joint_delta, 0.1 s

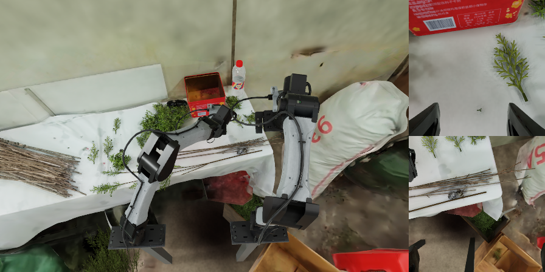R joints -13 77 98 -85 -6 -11, 273 -273 309, 46 1 -89, -1 -100 -1, 98. L joints -43 128 99 -28 -28 -34, 454 -82 81, 68 2 -74, 0 -100 -3, 57. Camera -192 -45 938, 57 1 -82, -3 -100 -3

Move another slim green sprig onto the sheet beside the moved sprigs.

L472530551483458458501
